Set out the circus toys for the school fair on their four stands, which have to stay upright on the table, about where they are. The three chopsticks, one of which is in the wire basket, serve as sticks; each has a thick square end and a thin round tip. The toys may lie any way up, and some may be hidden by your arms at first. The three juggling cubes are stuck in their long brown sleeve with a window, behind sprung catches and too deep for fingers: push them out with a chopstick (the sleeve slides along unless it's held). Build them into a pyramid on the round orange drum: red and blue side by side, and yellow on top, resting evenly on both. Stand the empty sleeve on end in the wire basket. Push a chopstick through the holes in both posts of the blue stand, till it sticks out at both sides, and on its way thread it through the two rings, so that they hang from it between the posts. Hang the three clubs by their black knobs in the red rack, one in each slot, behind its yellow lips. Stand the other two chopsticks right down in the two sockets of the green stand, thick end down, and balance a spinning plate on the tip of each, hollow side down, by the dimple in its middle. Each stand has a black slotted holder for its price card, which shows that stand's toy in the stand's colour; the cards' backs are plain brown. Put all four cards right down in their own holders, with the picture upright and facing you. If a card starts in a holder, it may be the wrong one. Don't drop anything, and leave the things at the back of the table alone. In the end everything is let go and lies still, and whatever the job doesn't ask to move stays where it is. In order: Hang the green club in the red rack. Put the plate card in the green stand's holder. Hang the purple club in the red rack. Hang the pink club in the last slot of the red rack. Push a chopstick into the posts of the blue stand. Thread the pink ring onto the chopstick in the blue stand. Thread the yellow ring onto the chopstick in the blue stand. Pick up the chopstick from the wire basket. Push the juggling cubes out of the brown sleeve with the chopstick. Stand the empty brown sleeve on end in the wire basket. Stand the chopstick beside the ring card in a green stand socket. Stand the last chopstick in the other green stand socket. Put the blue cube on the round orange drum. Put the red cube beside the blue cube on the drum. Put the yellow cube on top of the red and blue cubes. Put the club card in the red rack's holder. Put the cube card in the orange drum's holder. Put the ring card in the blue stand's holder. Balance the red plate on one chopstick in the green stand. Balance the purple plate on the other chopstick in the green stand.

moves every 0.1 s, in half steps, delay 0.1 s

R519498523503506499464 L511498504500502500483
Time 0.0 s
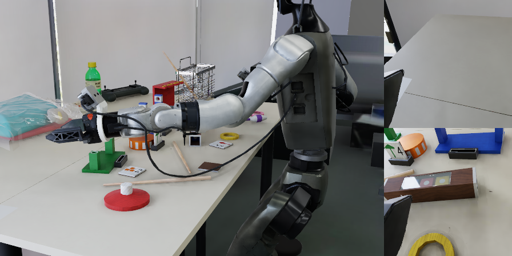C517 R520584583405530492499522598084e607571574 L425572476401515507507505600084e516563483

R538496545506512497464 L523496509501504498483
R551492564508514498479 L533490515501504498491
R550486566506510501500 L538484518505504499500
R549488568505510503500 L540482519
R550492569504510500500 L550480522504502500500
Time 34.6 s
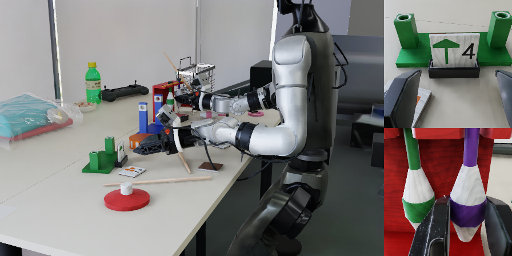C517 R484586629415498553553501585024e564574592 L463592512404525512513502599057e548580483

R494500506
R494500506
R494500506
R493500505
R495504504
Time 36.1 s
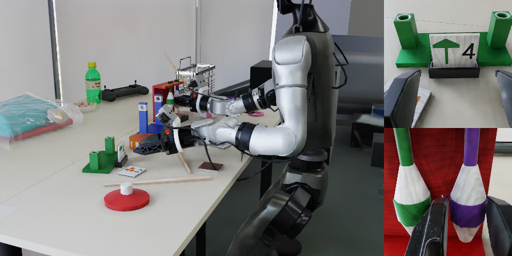C517 R482588630415497553553501585030e560573591 L463592512404525512513502599057e548580483

hold
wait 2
R504500498
R507500495
R511500493
R515502495
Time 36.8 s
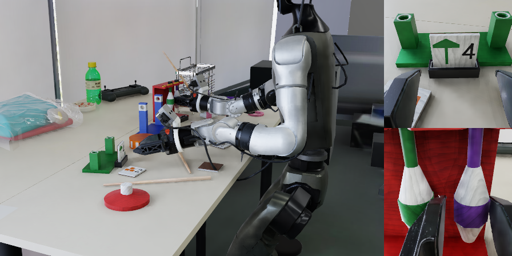C517 R483588630415497553553502585031e561573591 L463592512404525512513502599057e548580483

R513502494
R512502491
R514502492
R517502491
R515502490
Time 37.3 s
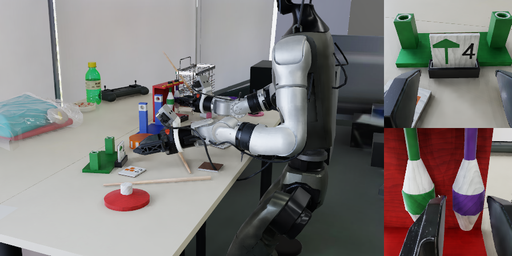C517 R485588628415497553553502585031e565575591 L463592512404525512513502599057e548580483

R515502490
R517502491
R518502489
R518502489
R518502489
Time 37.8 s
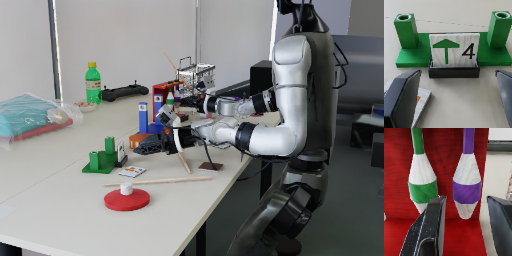C517 R489588626415497553553502585031e569575591 L463592512404525512513502599057e548580483

R519502490
R519502490
R518502489499498495500
R518504489499496490500
R522506490496492486500
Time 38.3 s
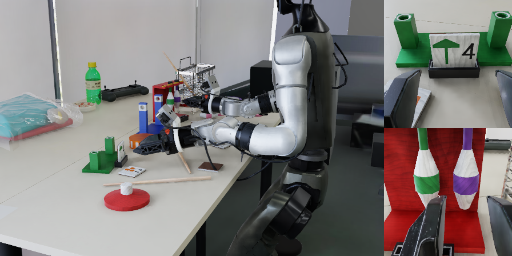C517 R492588624415498552552501585031e574576591 L463592512404525512513502599057e548580483

R526508487495492485500
R536508486491488479500
R544510484489484471500
R550510490488480465500
R547508495485478466500
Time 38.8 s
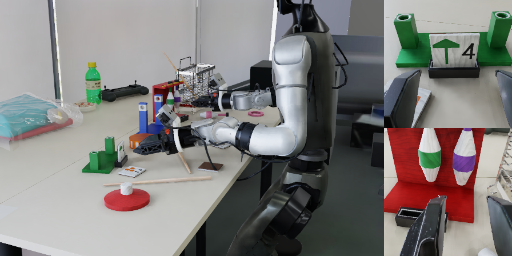C517 R500589622411514544543495590031e584571596 L463592512404525512513502599057e548580483

R543510502486478464500
R540510507486480464500
R538510510486480464500
R538510515484480463500
R535510516486480464500
